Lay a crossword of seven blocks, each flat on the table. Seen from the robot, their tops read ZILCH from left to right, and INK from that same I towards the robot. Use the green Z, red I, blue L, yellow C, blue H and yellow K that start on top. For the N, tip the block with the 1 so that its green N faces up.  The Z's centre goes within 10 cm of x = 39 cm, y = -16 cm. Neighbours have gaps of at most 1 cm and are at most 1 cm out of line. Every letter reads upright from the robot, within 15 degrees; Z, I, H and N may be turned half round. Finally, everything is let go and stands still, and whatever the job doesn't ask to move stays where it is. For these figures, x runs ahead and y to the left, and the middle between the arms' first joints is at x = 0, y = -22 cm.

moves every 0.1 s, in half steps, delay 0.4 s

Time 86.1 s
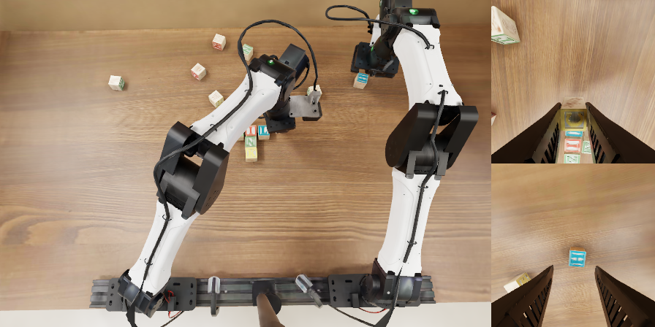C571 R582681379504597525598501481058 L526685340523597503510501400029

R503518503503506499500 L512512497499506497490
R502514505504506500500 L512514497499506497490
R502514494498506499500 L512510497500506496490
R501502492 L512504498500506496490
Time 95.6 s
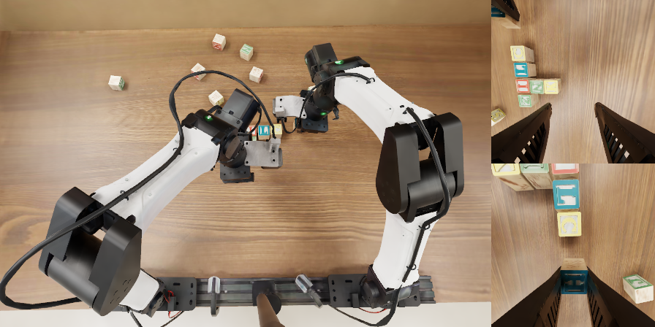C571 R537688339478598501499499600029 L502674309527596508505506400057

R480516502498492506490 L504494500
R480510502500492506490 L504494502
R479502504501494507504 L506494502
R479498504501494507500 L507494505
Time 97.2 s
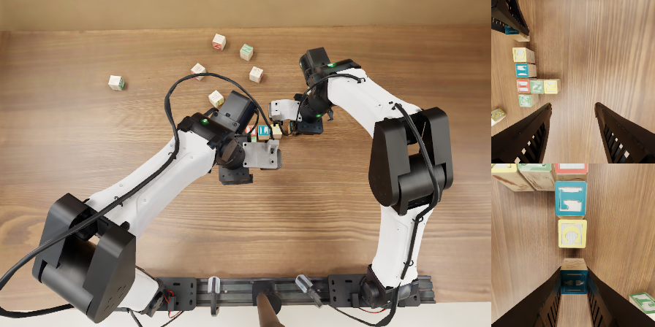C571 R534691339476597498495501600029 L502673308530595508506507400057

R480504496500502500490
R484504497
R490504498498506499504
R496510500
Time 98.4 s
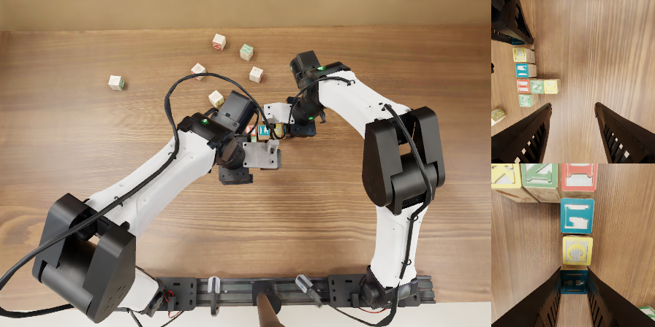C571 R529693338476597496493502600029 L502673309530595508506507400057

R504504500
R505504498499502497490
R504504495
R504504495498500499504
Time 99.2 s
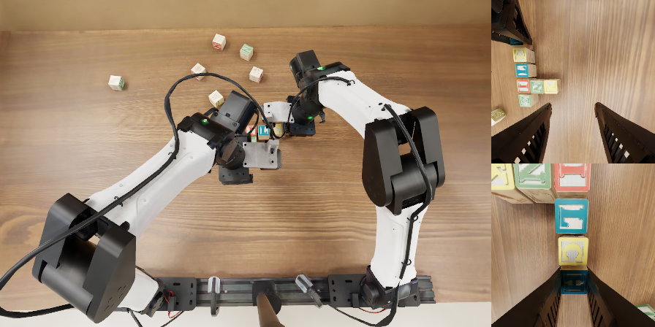C571 R529693339476597498495501600028 L502673309530595508506507400057

hold
R500500500500500500490
R500500500500500500540
R500500500500500500540
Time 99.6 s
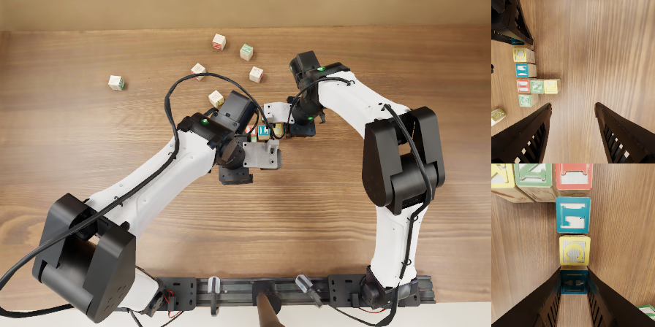C571 R530693338476597497495502600029 L502673309530595508506507400057

R500500500500500500529
R500500500500500500507
hold
hold
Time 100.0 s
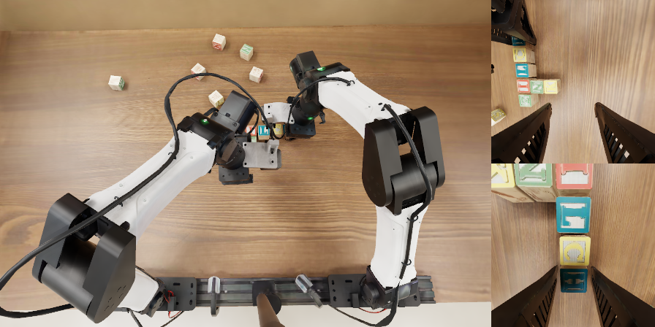C571 R530693338476597497495502600067 L502673309530595508506507400057

hold
hold
R500470500504500502500
R500438500507500503500
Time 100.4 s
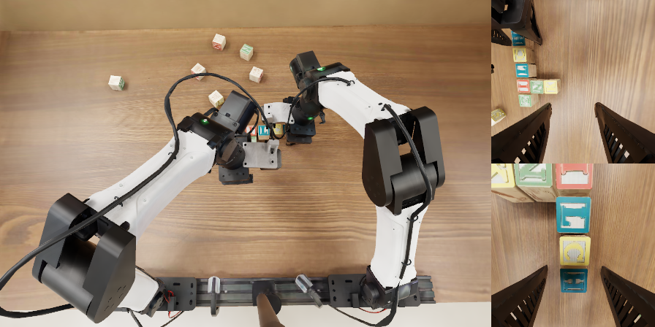C571 R530694338476597497495502600074 L502673309530595508506507400057

R498410504515500506500
R496382514522500509500
R496372516524500510500
R496378514520500509500
R495410517516500509500
R493430523517500507500
R493446521514500508500
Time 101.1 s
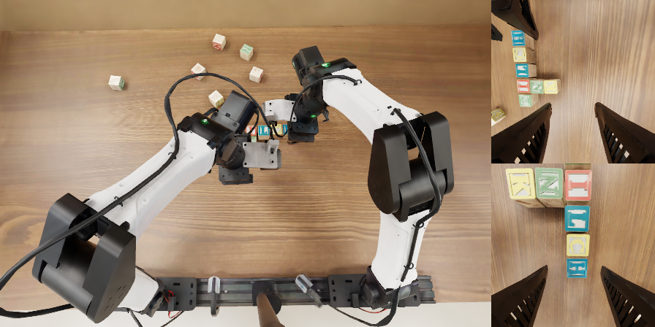C571 R530682337476597500495499600074 L502673309530595508506507400057

R494448519514500508500
R494448519514500508500
R494448519514500508500
R493454517512500507500
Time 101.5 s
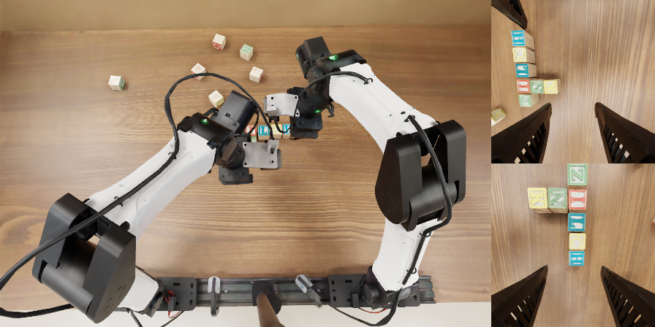C571 R530679337475597501495498600074 L502673309530595508506507400057

R495468511508500506500
R498488504
hold
R501504498
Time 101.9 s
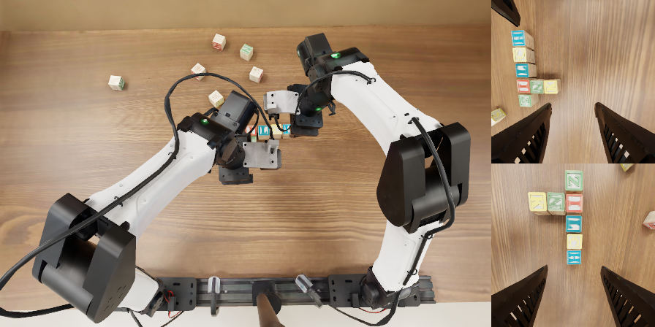C571 R529673339473596506495492600074 L502673309530595508506507400057

R501504498
R503504499
R503504499
R503504499
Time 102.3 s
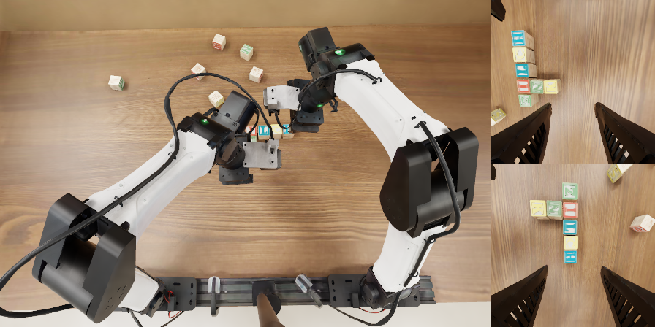C571 R529672339472596506495492600074 L502673309530595508506507400057

R503504499
R503504499
R503504499
hold
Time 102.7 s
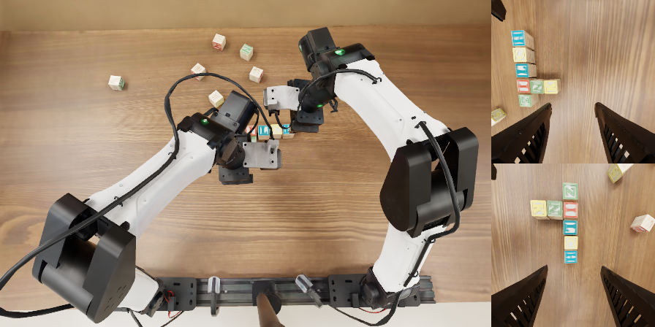C571 R529672339472596506495492600074 L502673309530595508506507400057

hold
hold
hold
hold
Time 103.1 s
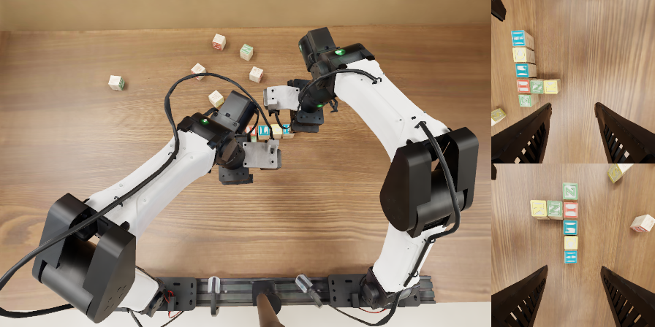C571 R529672339472596506495492600074 L502673309530595508506507400057

hold
hold
hold
hold
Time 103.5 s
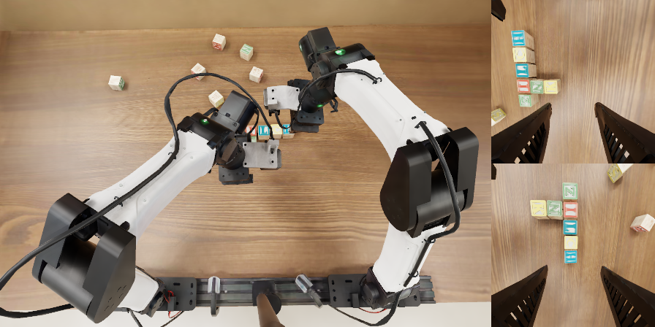C571 R529672339472596506495492600074 L502673309530595508506507400057

done
